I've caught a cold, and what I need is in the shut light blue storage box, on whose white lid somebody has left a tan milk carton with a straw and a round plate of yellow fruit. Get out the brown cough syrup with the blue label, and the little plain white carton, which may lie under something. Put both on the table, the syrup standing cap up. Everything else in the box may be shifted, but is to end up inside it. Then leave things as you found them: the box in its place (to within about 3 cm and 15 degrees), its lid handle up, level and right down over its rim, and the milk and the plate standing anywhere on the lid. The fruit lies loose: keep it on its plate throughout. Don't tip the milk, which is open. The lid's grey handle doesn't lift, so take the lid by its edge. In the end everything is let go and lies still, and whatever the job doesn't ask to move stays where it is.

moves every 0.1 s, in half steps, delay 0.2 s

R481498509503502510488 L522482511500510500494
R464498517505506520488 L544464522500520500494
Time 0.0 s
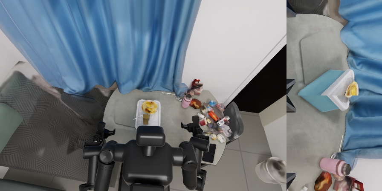C557 R597801381483559579598500521107e585792266 L433799368527557577594501466107e430772245

R453498523506508525491 L553452531502524502495
R470496516504504516500 L531468520502514502500e444500534
R470496514506504515489e482504504 L531466520502514502494e443498540
R462498517507506521489e473506506 L539464521501520504494
R460500518505506523492 L549450532505524503500
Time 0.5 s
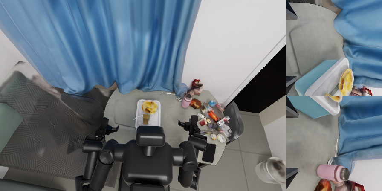C557 R589800385479553582598513517093e577795270 L443792373538557572588500453100e420775254

R476498514504504514500 L529468522504514501500
R472496516502504514489 L531466522504514501494
R464498519501504520489e490504512 L547464522500520500494
R456496520503504524493e501502504 L555450531502524502500e444502619
R483500510502504512500 L531466522502516502500e453486571
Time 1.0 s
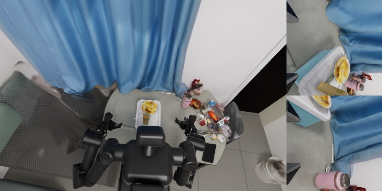C557 R580799389474546585595529513078e570796272 L453784378549558565579501439092e409779271

R483502508495502511491 L525472521503514504494
R471500512494502515491 L547470520500518502494
R468496519495500519493 L556460526500522502500
R470500516490500518491 L560458526501522504493e477470622
R474498518490500516492 L562462524501522504494e478458618
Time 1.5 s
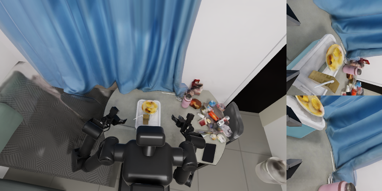C557 R572799393469544584590543511066e570797275 L465776382559559555567502426084e401778296

R474496516490498516495 L556468522499522504500
R476498515488498516492 L563476515497522506493
R476498515486498516493 L568480511497520508494e497444597
R478498515486496516495 L568484509495520509500e500438589
R476498517482494517492 L569490502493522511495
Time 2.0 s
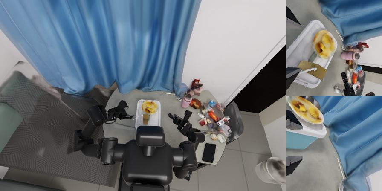C557 R564799396461547579582557506054e571798286 L481769386566563541552502414075e399770325

R474498518478494517493e523496561 L571494500494522513495
R480496517484494512500e539494531 L556496498497518510500e519450566
R478502513480492513494 L548498497496522513500e520446560
R467502513474490518494 L548504493495526519500
R477504511483492510500e568482511 L534500495498516512500
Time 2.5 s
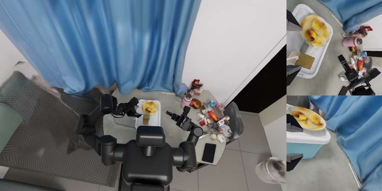C557 R558798399450554568573568499044e577798298 L497767386566571526535502406069e404757346

R477504511481490509493e579476513 L523502493498518512500e513454533
R471504508472488514494 L523510491497524519500e515440536
R467504513472488516491 L521510489499526520495
R473502512476490514494 L515508490498524516495
R479502511481492511500e529480532 L510508488498518514500e509452519
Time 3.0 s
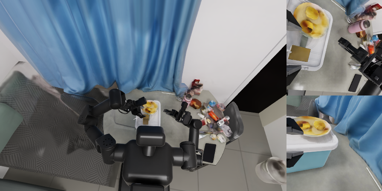C557 R551798402437558552563577490033e592793304 L505769384558581510515502401068e409745357

R489502508491496505500 L507504493499510508500e497454510
R491500505490496503494 L502504498499508508500
R488498504489496506494 L502504498499508508500
R491500505491496505500 L505504495499510508500
R491502505491496505500 L505504495499508506500e499456504
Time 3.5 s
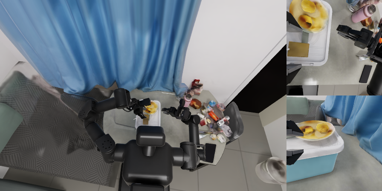C557 R547798404430559540557580482025e597789310 L507770382551586502502501400064e412735361

R491500505491496505500 L505504495499508506500e496452503
R491500505493496505500e518486514 L498504502501506508500
R493500505492498503500e520486511 L502504498501506506500
L504502497
Le498482498
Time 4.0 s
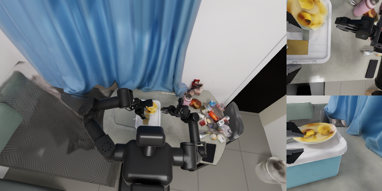C557 R544798405426558533554581478023e600787314 L508771380546589497494500400064e413728363

Le495482497
L497500505
hold
hold
hold
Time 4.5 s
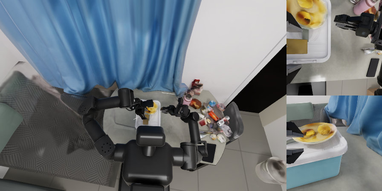C557 R544798405425559532554581477023e600786315 L509771380545589497493500400064e413726363

R479518509 L505528503
R456534518 L511558505500502500500
R452530515 L508562499
R458524514 L507556493
R464524515 L507550495e500512500
R469520510 L505540493e500504500
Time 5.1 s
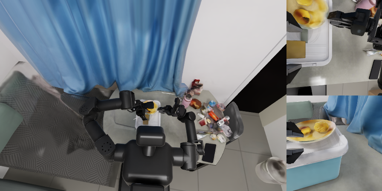C557 R537803408426559532554581476023e596788317 L510781381545589497493501400064e413729363

R484508504502498500477 L500520498498500500464
R494500501502498500477 L500504500500500500464
R496500499500500502488 L500500500500500500475
R498502498500500500495 L500500500500500500492
R498502498500500500495e506498499 L500500500500500500492
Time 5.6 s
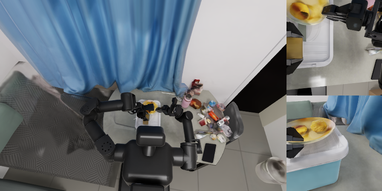C557 R533806410426559532554581477006e592788319 L511787381546589496492500400037e413731363

R498502498500500500495 L500500500500500500492
R500486498 L500484500
R498470498 L500468498
R498458500 L502458502
R498454500 L505456503
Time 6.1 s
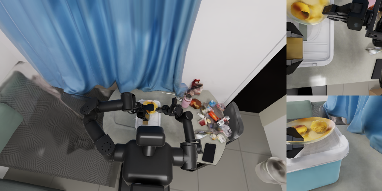C557 R533805410426559532554581476006e593788319 L511785380545589496492499400037e413730363

R498472500 L503472504
R496488501 L503488504e500484500
Le500488500
hold
hold
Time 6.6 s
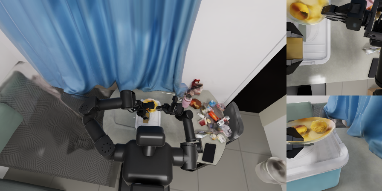C557 R533799410426559532554581477006e594787320 L511779380545589496492500400037e413726363

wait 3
R529502508 L477502509
R559504514 L452504519
R575506518 L442506520
R573504516 L444508518
R573504516 L442508518
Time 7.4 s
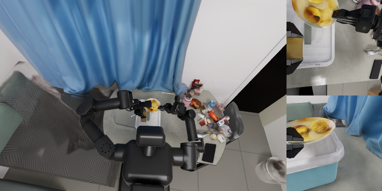C557 R539799411426559532554581477006e598785321 L505779384546589496492500400037e408725360

R573504516 L444508518
R574504512 L442508518
R576506506 L438510521
R567508503 L444510520
R564510493 L448516519
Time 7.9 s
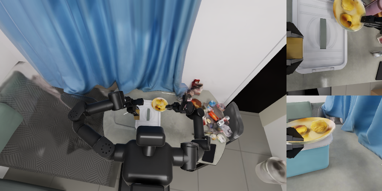C557 R557801414426559532554581477006e606779324 L491781389546589496492500400037e398725350

R566514481e542472486 L448520517
R560514481e542472484 L456520514
R552524466 L465528511e487520482
R544530453 L469536510e490524485
R544528453 L473536506
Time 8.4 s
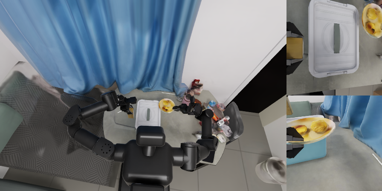C557 R572803411425558533554581478006e614773322 L478785394545589497492501400037e392726343

R537540460e524492466 L480546505
R531554463e518494471 L484560502
R526548468 L488552500
R515548480 L494554497
R510560488 L498564500
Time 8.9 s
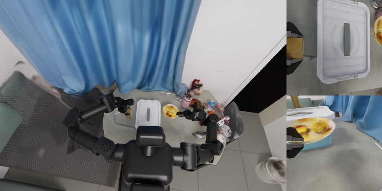C557 R581813402426559532555581477006e618772315 L473796396546589497492500400037e390731340

R507558489e505498495 L499564494
R501556496e513488494 L501560494
R505574491 L501562496
R499574492 L499564494e508536503
R498562498 L499558496e508536501
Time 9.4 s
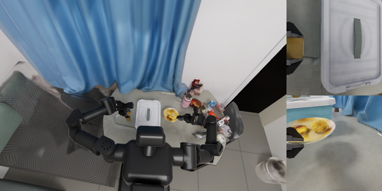C557 R584828399426559533554581478006e618773314 L472810397546589497492501400037e391735341

R498554498e502492514 L503548495
R498544498e504490514 L504540497
R503540495 L502532498
R504532497 L501528496
R500524500 L501522496
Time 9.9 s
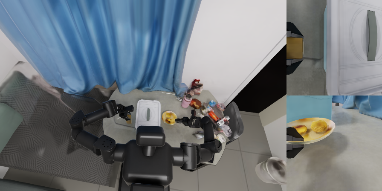C557 R583842399425558532554581477006e617773316 L472822397546589497492500400037e393741341

R498514500 L502512498
R498510500 L502512498
R500510500 L502512498
R500514498 L502514498
R500512498 L502512498
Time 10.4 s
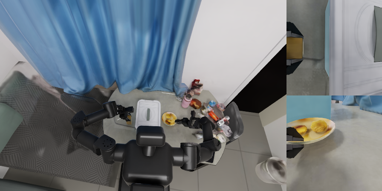C557 R584846399426559532554581477006e616773318 L472826396546589497492500400037e394743342

R500512500 L502512498
R500512500 L502512498
R498510500 L502510498
R498506500500500500518 L504506497500500500526
R500502500500500500518e505492503 L504504499500500500526
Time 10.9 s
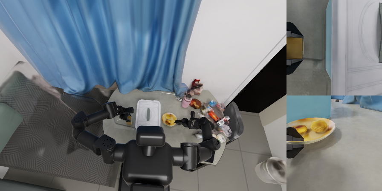C557 R584849399426559532554581477006e615773319 L472829396546589497492500400037e394744342

R500502498498500500514e506492503 L502502498500502500519
R505506493 L502502498500502500505
R506504497
R506504497 L499502496
R503504495 L499502496
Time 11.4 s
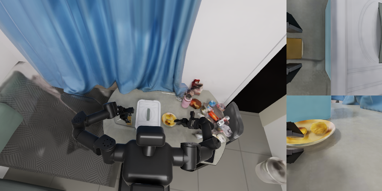C557 R583849399425558532553581477023e615772320 L472829397546589497492501400062e394744342

R503504495 L499502496
R503504495 L499502496
R503504495 L499502496
R503504495 L499502496
R503504495
R503504495
R501504496
R502502498
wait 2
R520478487504494512500 L496470501
R541454478505488522500 L492440501
R515446490505486522500 L497424508502498502500
R468444504505484523500 L503426510502496502500
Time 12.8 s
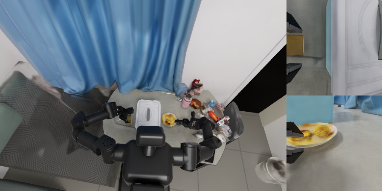C557 R585846397420552530548585480023e616771321 L471826395545589495491499400062e393743341

R435446509504482528505 L515428508502496502500
R423446515504484528505 L519432507503494504500
R417444514506484527506 L537438507501490506500
R419444509508484527500 L553442507501488508500
R418442505508484527505 L562442508503488510500e543508550
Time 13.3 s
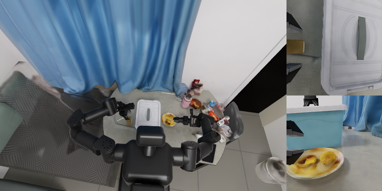C557 R575831398407530521528595489027e615767328 L473810396542591497497498400062e393738343

R417440501508486527500 L560444508503488510500e550510554
R417438500508486527505 L565446505503488508500
R419438497508486529500 L561446506503488508500
R451464499504492518500 L539462507503494504500
R484488500 L515484508
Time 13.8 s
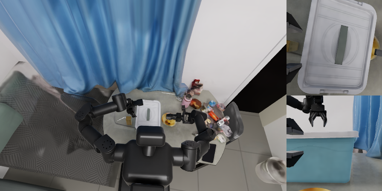C557 R555816399401505510505600498034e610769332 L487797396533594502510499400062e404738355

R498498500 L499496504
L500498502
hold
hold
L501498504
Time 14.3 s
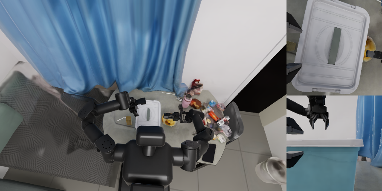C557 R550813399400500507500600500035e608770333 L490794397532595503511500401062e408738358

L501498504
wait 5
R480500503
R460500504
R452498503
R456498502
R474498502500500500464
R490498499500500500464
R500500500502500502477
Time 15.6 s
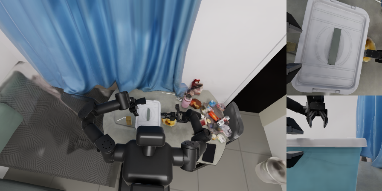C557 R542813400400500507500600500029e606773333 L490794397532595504511500401062e409738359

R500500500500500502481
R498500500500500500481
R498500502500500500481
R500498500501500506490
R502498500502500512490
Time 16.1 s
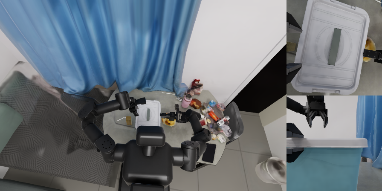C557 R542813399400500507500600500020e605773332 L490794397532595504511500401062e409738359

R500498502502500514490
R501496504502500514490
R510492503501500510490
R520488501
R550464497501500494490e543472490
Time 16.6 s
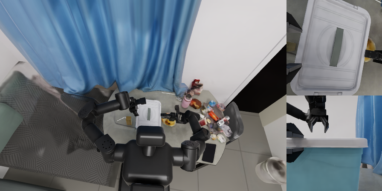C557 R543812399401490507490599500020e605773333 L490794397532595504511500401062e409738359

R576444491501502490490e567460476
R581458487501504494490
R570484480502506498490
R565498477500508498490
R541498488
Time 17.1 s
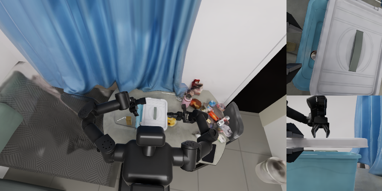C557 R558804397401494510494600501020e614767329 L490794397532595504511500401062e409738359

R541498488500504500490
R554496482502506502490
R571502476500508498490
R542502484
R540500486502506498490
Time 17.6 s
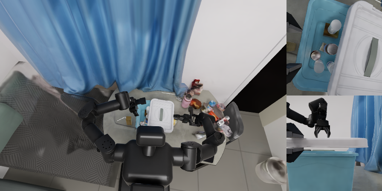C557 R572804392401494515494600501020e621764322 L490794397532595504511500401062e409738359

R554500482502508500490
R572498478500508500490
R542500486
R542502486500506498490
R556500480500508500490
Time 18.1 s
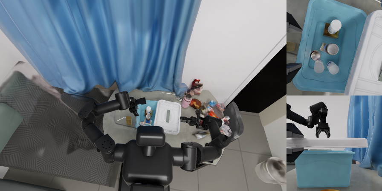C557 R585804387402495520495600501020e626760317 L490794397532595504511500401062e409738359

R568502478500508498490
R542504486
R533502489500504500490
R533500489
R535500489500504498490
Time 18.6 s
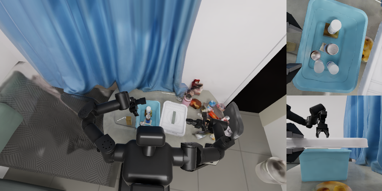C557 R597804383403496525496600501020e629757314 L490794397532595504511500401062e409738359

R527500492
R523498495502504500490
R518500496
R514498496
R512498496
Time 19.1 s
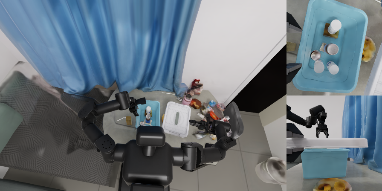C557 R604805381404496528496600501020e630756313 L490794397532595504511500401062e409738359

R514500496
R514498498500502500490
R512498500
R508498501
hold
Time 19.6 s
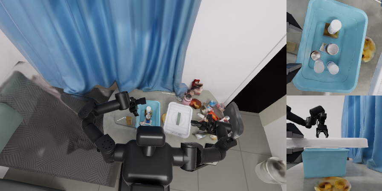C557 R607805379404496529496600500020e630756313 L490794397532595504511500401062e409738359

hold
hold
hold
hold
hold
hold
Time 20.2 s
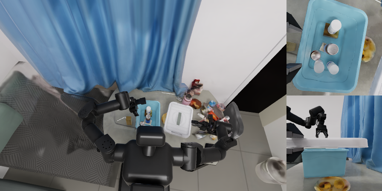C557 R608804380404496529496600501020e630756313 L490794397532595504511500401062e409738359

L525516503500502498500
L549532505499504494500
L546534500499506496500
L542536498500502498500
L546534500
L544532498497500496500e530512514
L526520498e516496510
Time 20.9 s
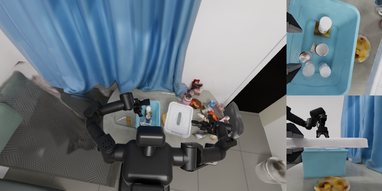C557 R608804380404496529496600501020e630756313 L501801399535594504509501400062e415743362

L514520500
L516520502
L516522500
L512520498
L510518497
